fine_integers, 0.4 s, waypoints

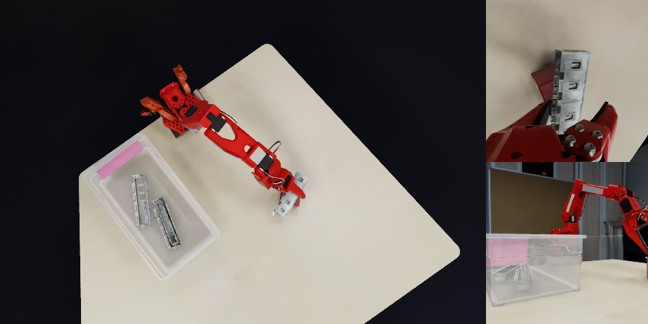R 293 103 81, 39 13 -91, 78 47 40, 50. Camera 378 -87 1436, -15 10 -98, 56 83 0
29266,10293,8124,14092,24501,4601,5020

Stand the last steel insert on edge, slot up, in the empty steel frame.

27284,11816,8143,12561,22168,8277,5126
